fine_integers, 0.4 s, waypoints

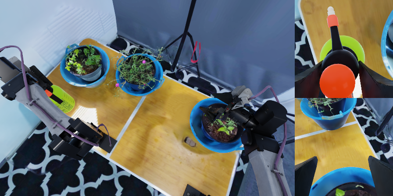R 356 -97 252, 30 94 -18, 95 -30 -2, 87. L 57 587 225, 19 67 -72, 96 -27 1, 58. Camera 31 16 806, 35 20 -92, 49 -87 0
35649,-9720,25207,-15917,-11438,-13072,8687,5735,58694,22547,-20358,-15559,-8265,5777

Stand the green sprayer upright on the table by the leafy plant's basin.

35644,-9719,25191,-15941,-11442,-13059,8654,5812,58555,20866,-19703,-15050,-8864,2268
